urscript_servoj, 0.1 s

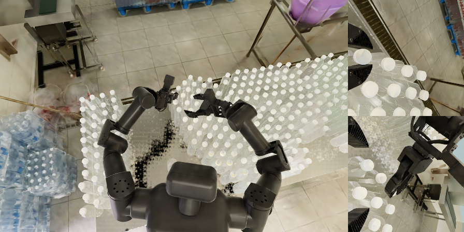R joints -53 -37 42 -106 -49 53 24, 550 11 266, 37 79 -49, 90 -43 0, 105. L joints -62 29 -43 -86 87 64 42, 650 109 218, 67 -22 -71, -31 -95 -1, 28. Camera -15 53 1196, 46 3 -89, 9 -100 1
servoj([-0.9277, -0.6419, 0.7296, -1.8487, -0.8504, 0.9219, 0.4271]) # right
rq_move(0) # right
servoj([-1.0779, 0.5129, -0.7446, -1.4968, 1.5175, 1.1140, 0.7339]) # left
rq_move(187) # left

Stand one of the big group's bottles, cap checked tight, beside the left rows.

servoj([-0.9508, -0.5916, 0.7496, -1.8090, -0.8329, 0.9263, 0.4186]) # right
servoj([-1.0796, 0.5109, -0.7454, -1.4937, 1.5161, 1.1131, 0.7328]) # left
rq_move(222) # left
